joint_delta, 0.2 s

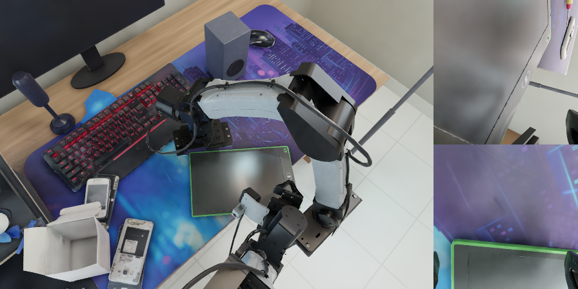R joints 20 112 77 -54 3 49, 341 -115 36, 4 -5 -100, -49 -87 2, 98. L joints -82 107 33 39 -14 -99, 101 -177 23, 35 -75 -55, 22 -51 83, 95. Camera 53 90 766, 33 -29 -90, -66 -75 0

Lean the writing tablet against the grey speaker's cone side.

R471443534443510463501 L494507461544452485501
